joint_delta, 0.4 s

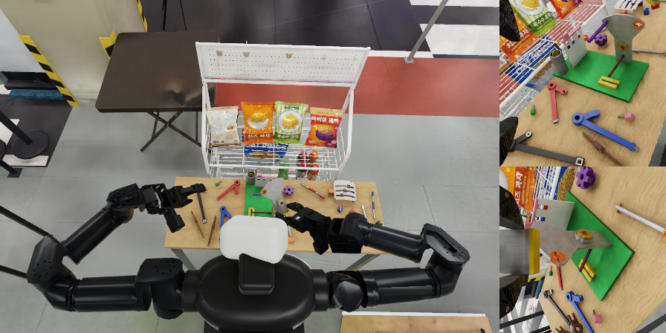R joints 71 -94 -50 -150 88 -20 29, 349 -120 208, 56 49 -67, -61 79 7, 52. L joints -55 93 -64 -127 -21 -24 -32, 398 210 245, 42 -54 -73, -24 71 -66, 90. Camera -112 20 1347, 50 -1 -86, 0 -100 1

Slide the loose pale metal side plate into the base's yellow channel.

R582510574528778652395459 L504500490497336441655495
